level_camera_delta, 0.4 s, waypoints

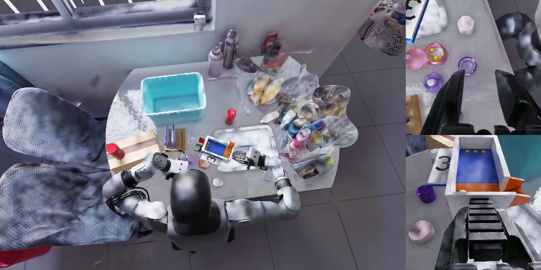R 142 937 278, -89 32 31, 33 1 94, 22. L -83 901 184, 59 79 -16, -21 -4 -98, 34. Camera 1068, -1 93 37, 100 1 0

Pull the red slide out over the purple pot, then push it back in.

R514521431499488494478 L521541550503500500501
